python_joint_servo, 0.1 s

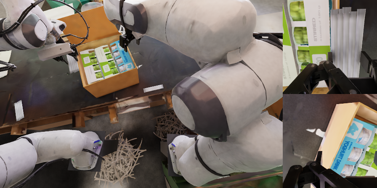R joints 37 15 -9 -98 12 110 -23, 529 26 280, -10 12 -99, -70 69 15, 88. L joints 7 -16 0 -137 1 121 -17, 447 372 264, -1 1 -100, -40 92 2, 51. Camera 43 -70 825, 35 5 -94, 4 -100 -4
right.servo_j([0.640, 0.254, -0.159, -1.715, 0.210, 1.927, -0.402])
right.gripper.move(0.088)
left.servo_j([0.131, -0.275, 0.006, -2.391, 0.026, 2.115, -0.302])
left.gripper.move(0.051)

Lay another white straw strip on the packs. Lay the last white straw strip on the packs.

right.servo_j([0.619, 0.166, -0.174, -1.838, 0.137, 1.973, -0.585])
left.servo_j([0.090, -0.216, -0.050, -2.333, -0.004, 2.114, -0.401])
left.gripper.move(0.039)
